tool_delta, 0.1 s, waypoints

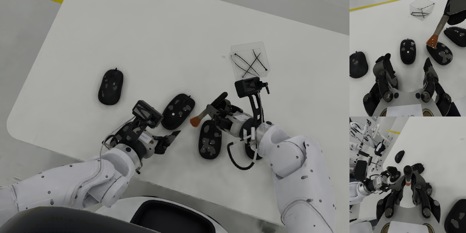R 92 993 361, -70 39 60, 69 60 40, 14. L -29 1051 340, 54 46 71, 80 0 -61, 80. Camera 1121, 0 95 32, 100 0 0

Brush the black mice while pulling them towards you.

R501504496500500500486 L511499508502502499499
